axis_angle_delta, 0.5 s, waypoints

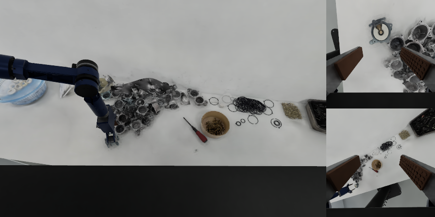R 253 -500 504, 57 7 -82, -50 -77 -41, 75. L 307 222 96, 0 0 -100, 99 13 0, 74. Base. Head 0 58. Camera 24 3 778, 52 0 -85, 0 -100 0

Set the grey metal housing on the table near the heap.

right position: 0.0 0.0 0.0; rotation: -0.31 0.87 -0.38 0.1
left position: -0.3 3.9 -2.1; rotation: 0.00 0.00 -1.00 3.4; gripper: 7.5
base: 0.0 0.0 0.0
head: 0.0 -0.1
